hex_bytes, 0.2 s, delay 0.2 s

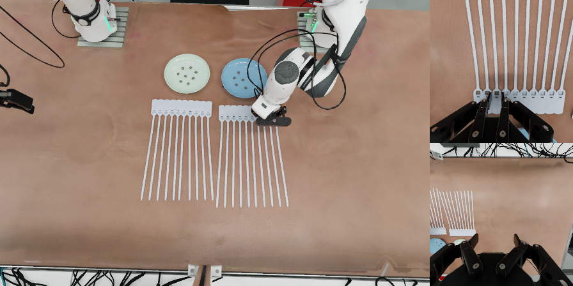R -497 614 289, 0 100 9, -100 -1 5, 89. L 220 999 442, 1 100 2, -100 1 2, 28. Camera 1022, 1 95 31, 100 -1 0

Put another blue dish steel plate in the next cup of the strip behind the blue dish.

80080080080080080000055291780B80180D790B2D
